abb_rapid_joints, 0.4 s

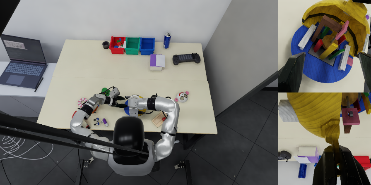R joints -118 -36 99 -10 -11 6 68, 317 -5 162, 51 -5 -86, 8 100 -1, 6. L joints -64 62 -59 12 -71 31 -50, 313 70 119, 11 -86 -50, -87 -32 37, 65. Camera -110 -47 1058, 47 3 -88, 2 -100 -2
T_ROB_R: MoveAbsJ [-118.2,-35.5,99.4,-9.9,-10.6,6.2,68.2], vmax, fine, tool0;
T_ROB_R: g_MoveTo 6.3;
T_ROB_L: MoveAbsJ [-64.4,62.1,-58.8,11.6,-71.1,31.1,-49.9], vmax, fine, tool0;
T_ROB_L: g_MoveTo 64.5;

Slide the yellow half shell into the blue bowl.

T_ROB_R: MoveAbsJ [-118.2,-35.3,99.3,-9.8,-10.6,6.2,67.8], vmax, fine, tool0;
T_ROB_R: g_MoveTo 0.0;
